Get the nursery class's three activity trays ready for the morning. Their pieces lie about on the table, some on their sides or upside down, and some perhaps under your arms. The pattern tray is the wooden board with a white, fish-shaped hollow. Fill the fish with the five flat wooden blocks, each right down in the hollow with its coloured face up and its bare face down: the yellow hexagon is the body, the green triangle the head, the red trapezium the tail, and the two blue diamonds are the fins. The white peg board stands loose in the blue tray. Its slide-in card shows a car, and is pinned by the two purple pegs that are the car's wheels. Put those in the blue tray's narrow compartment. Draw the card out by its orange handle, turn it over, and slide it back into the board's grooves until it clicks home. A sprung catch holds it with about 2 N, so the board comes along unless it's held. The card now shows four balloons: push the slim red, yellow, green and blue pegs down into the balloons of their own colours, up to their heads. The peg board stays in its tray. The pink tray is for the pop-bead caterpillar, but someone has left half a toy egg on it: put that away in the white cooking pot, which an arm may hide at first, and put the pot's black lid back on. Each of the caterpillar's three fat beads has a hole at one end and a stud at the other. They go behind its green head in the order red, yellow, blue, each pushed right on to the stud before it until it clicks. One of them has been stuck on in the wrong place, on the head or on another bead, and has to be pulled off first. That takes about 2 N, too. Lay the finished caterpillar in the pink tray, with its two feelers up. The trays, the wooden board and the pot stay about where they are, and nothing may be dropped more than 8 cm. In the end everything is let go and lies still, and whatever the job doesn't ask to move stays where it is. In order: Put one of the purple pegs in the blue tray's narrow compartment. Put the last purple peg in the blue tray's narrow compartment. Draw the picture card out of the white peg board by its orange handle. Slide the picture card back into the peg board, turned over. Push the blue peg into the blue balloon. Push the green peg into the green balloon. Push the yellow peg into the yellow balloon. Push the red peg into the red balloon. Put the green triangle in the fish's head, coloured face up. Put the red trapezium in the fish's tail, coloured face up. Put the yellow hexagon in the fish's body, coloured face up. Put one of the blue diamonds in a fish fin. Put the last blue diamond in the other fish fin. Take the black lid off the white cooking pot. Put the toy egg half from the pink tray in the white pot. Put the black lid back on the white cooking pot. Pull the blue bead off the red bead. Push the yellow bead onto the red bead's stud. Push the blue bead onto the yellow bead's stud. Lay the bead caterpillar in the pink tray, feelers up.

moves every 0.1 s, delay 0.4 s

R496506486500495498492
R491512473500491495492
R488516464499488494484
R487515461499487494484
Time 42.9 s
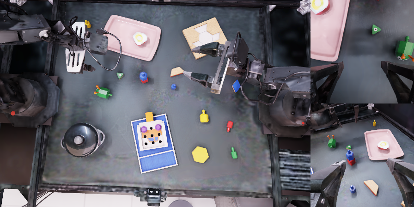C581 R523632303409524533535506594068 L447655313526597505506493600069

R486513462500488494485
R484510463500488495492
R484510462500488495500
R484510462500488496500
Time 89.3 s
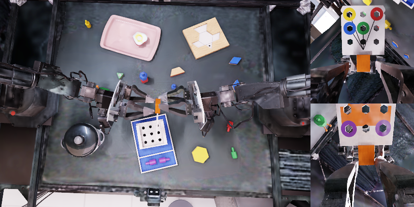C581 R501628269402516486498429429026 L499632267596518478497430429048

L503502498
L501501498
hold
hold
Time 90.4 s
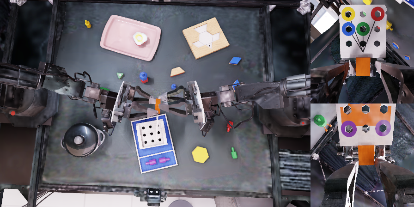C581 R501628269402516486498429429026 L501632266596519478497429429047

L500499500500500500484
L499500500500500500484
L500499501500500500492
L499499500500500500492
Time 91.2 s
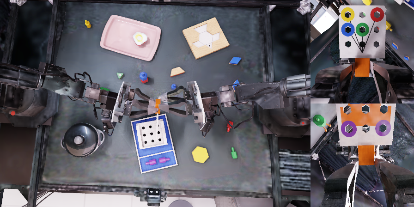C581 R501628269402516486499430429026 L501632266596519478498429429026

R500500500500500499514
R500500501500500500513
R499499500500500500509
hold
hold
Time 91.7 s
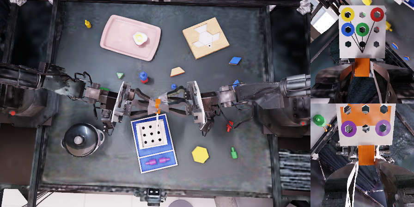C581 R501629269402516486498430429027 L501633266595520478498429429026

hold
R514495502 L490500505499498502490
R529493504 L481501508498496505490
R526496504 L482503508499497505490
R518505498497500493531 L489510510497494510490
R512512490496500486531 L493517512496491516490
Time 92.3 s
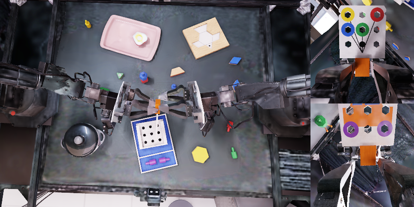C581 R502629269402517486498430429037 L501632266595519477498429429026

R505517484495501481519 L494521512494489520490
R499519479495501479500 L496519509493489520490
R493517478495502479500 L498517508492489519490
R491515480496503479500 L498515509492489519490
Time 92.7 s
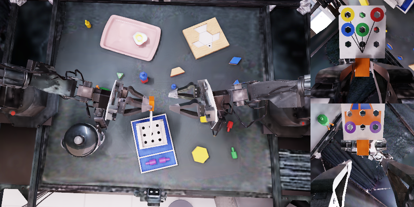C581 R509627270403520487495428430057 L496633269595527482507428431026

R490513480496504480500 L498514508492489519490
R490515481497505479500 L498514509492489519490
R491515481498506479500 L498514508491488518490
R491514480498507480500 L499513507490488518490
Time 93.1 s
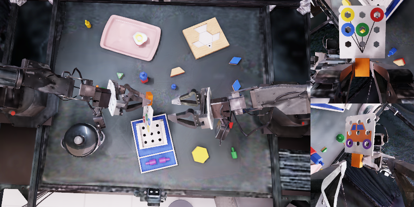C581 R509634264410543487475428435068 L495640273587548492534427441026

R491514481500508480500 L499515508491489519490
R491513480501508480500 L498516509491489519490
R492514482501509480500 L497517510490488519490
R492513482501509481500 L497516511489488519490
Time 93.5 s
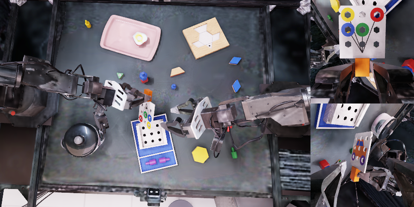C581 R507639259423563491453434441068 L493644276575566498558432455026

R492513482502510481500 L498516511489488519490
R492512481502511482500 L498515510489488519490
R493512481503511482500 L498514510489488518490
R494511481504511483500 L498514509489488518490
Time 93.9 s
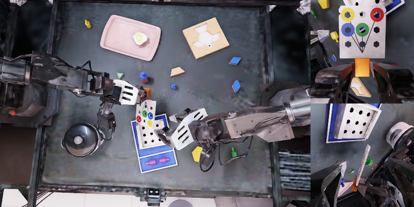C581 R504645254440580499432449448068 L492649279559580498577443471026

R494511481505512483500 L497514510489488518490
R493511481505513484500 L496514509488489519490
R492512479506513484500 L497515510488490519490
R492514477506512485500 L497515510487490519490
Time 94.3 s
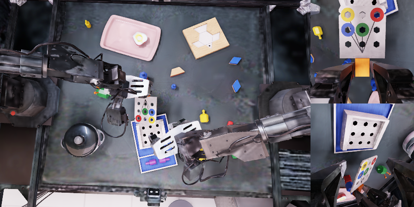C581 R502650249461592509415467458068 L491653282541591494591459489026

R493518480505510488500 L497515510488490517490
R494520484504507491500 L497513509489491515490
R495517488503505494500 L498511507491494512490
R496512493501503498500 L498509503495497507490
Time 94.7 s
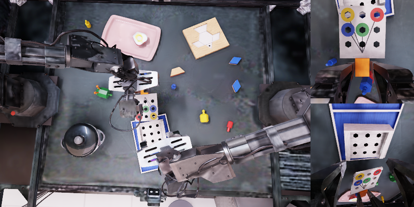C581 R500656244483597520405488473068 L490658284521597486598480506026

R497509497 L499509500497500504490
R498503498 L499506498
R500502498 L500506499
R502503500 L500507499
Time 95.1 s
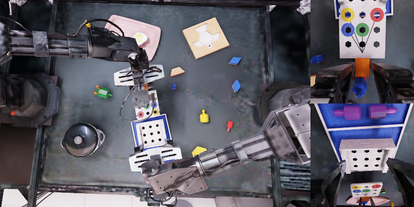C581 R498664240496597525402500482068 L489662287507597476598497518026

R503505500 L500509499
R503505499 L499509499
R503504500 L498509498
R503505500 L497509497
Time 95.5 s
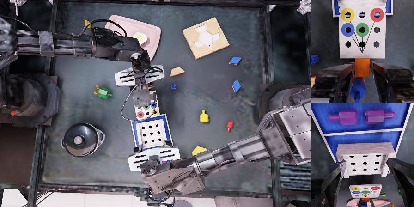C581 R497666239495597525402499482068 L489664287505597475598500519026

R504506500 L495510497
R504507499 L495510497
R504506499 L495508497
R504507499 L496506497
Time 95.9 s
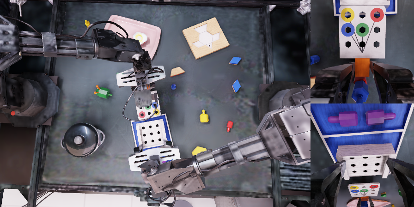C581 R497666239495597525402499483068 L490666287506597475598499519026

R504506500 L496505497
R504507500 L495504497
R504506499 L496504497
R504506499 L496504497
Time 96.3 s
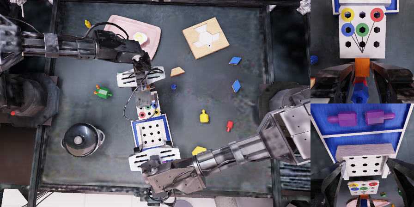C581 R497666239494597525402498482068 L490668287506597475598499519026

R504507500 L497503498
R505507499 L497502499
R504506500 L498501499
R504506500
R504506499
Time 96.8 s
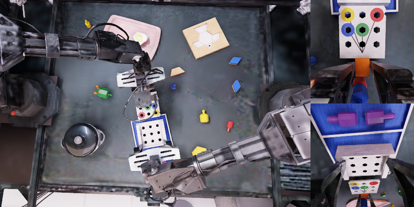C581 R497666239494597525402498482068 L490668287505597475598499518026

R504506499
R504506499
R504506499
R504506500
R504506499
R504506500
R504506500
R505507499
R504506500
R504506499 L501500496
R504506500 L501501494500499499490
R504506500 L502501491
R505507499 L503500488
R504506499 L502499491
R504506499 L501498494
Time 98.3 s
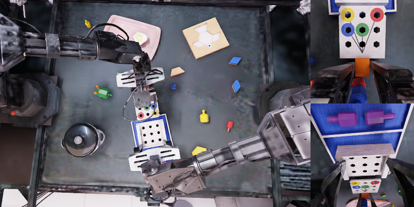C581 R497666239494597525402498482068 L489669287504597474598500518026

R504506500 L500498498
R504506499
R504506499 L501501499
R504506500 L501505499
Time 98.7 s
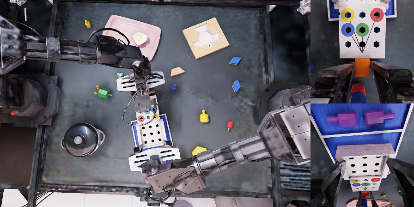C581 R497666239494597525402498482068 L489669284505597474598500517026

R505507499 L501504497
R504505499 L501502495
R504506500 L501501493
R504506499 L502501492
R504506499 L502501492
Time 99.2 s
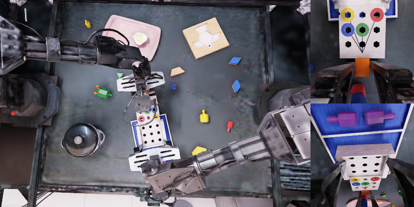C581 R497666239494597525402498482068 L490670284505597474598499518026

R504506500 L502500493
R504507500 L503499493
R504506500 L502499494
R504506499 L502499497
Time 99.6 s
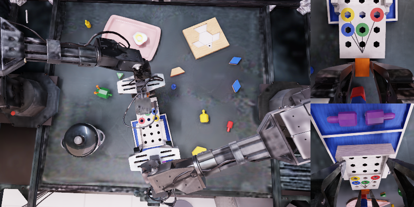C581 R497666239494597525402498482068 L490670282505597474598499518026

R504506499 L502500499
R504506500 L502499498
R504507500 L502500498
R505506499 L502499499
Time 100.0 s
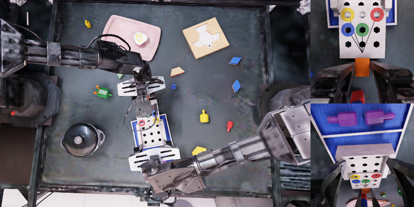C581 R497666239494597525402498482068 L490670280505597474598500518026

R504506500 L502499499
R504506500 L502499499
R504506500 L502499499
R504506500
R504506499
R504506499
R504506500
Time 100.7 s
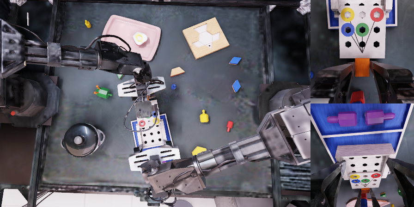C581 R497666239494597525402498482068 L490670279505597474598500518026

R504506499
R504506500
R504506500 L502500493
R504505500 L503501485
R504506500 L505501478
R504506499 L505500476
R504506499 L505500477
R505507499 L504500481
R505507499 L503500486
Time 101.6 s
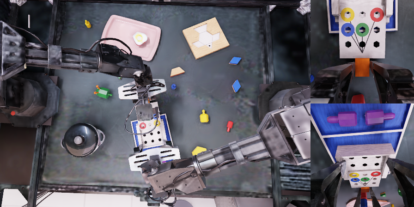C581 R497666239494597525402498482068 L491670276505597474598500518026

R504506499 L503500488
R504506499 L502500490
R504506499 L502500492
R504506500 L501500495
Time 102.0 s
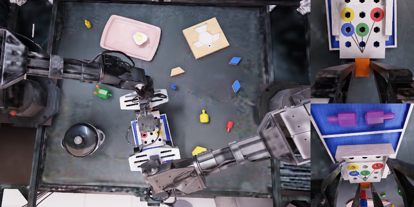C581 R497666239494597525402498482068 L492670269505597474598500518026

R505506500 L501500496
R505507499 L501500494
R504505499 L501500492
R504505499 L502500490
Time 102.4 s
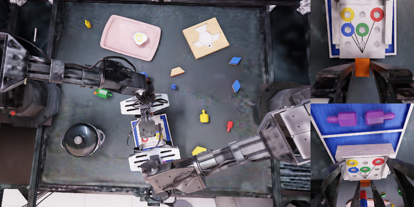C581 R497666239494597525402498482068 L493670266505597474598500518026

R504506500 L502500491
R505506500 L501500492
R504506500 L501500495
R504506499 L500500498
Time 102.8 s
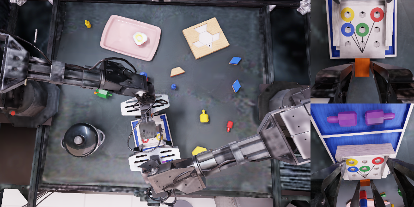C581 R497666239494597525402498482068 L493670265505597474598500519026

R504506500
R505506499
R505507500
R504506499
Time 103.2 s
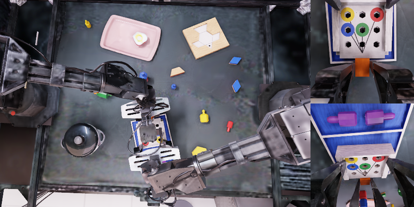C581 R497666239494597525402498482068 L493670263505597474598500518026

R504506500
R504506500
R504506500
R504506500
R504506499
R504506500
R505506500
R504507500
R504506499
R504506500
R504505498
R504506499
R504506500
R505507500
R505507500
R505506499
R504506499
R505506499
R504506500
R504506499
R504506500
R504506499
R505507500
R504506499
R505507500
R504506499
R504506500
R504506499
R504506500
R504506499
R504506499
R504506500
R505507500
R504506499 L500500500501500500514
R504506499 L501499499501500500512
R504506499 L502485504500500500509
R505507500 L504470512500498499500
R505507499 L505468512
R503503500 L513470523498492496500
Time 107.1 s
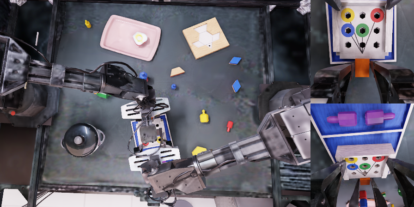C581 R497666239494597525402498482068 L493670262505597474598500518032

R501499500 L519473534495486494500
R501499501 L521476536495485493500
R501487498 L522481540495484494500
R501475495 L524486540494483494500
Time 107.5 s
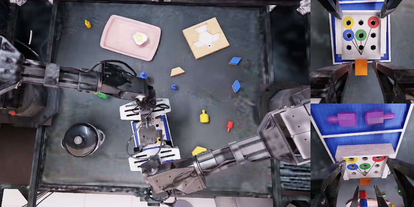C581 R497666239494597525402498482068 L494664261504596473598501518037

R500473494 L521490536494485495500
R498478495 L521496539494484496500
R498482494499498502500 L522498539494484497500
R497484494499498502500 L520499538494485497500
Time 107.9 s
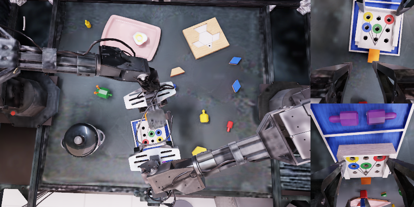C581 R498666239496597525401500483068 L500658270514594468594497533037

R498486494499497502500 L517503536495487498500
R497486494499498503500 L514506531496490499500
R498487495499498502500 L511508526497492499500
R498489496 L509506524498493499500
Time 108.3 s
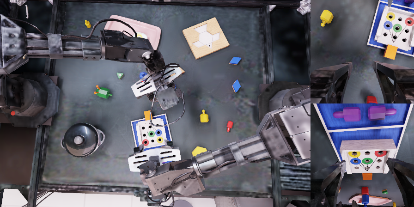C581 R498663240498597526401502484068 L507656280524590464587497549037

R499493497 L508504521498494499500
R499496499 L507504520499495500500
R499498500 L505503519499495500500
L504502518500496500500
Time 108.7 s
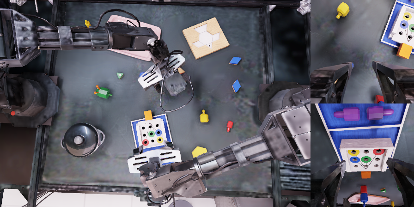C581 R498661239497597526402501482068 L512658286528588462582498557037

L503502517500496500500
L503501516499496499500
L503502517499496499500
L503501516500496499500
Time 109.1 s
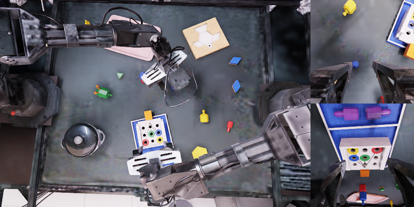C581 R498660238496597525402500482068 L514660289530587461580500560037

L502499515500497499500
L501499512
L500500512
L500499513
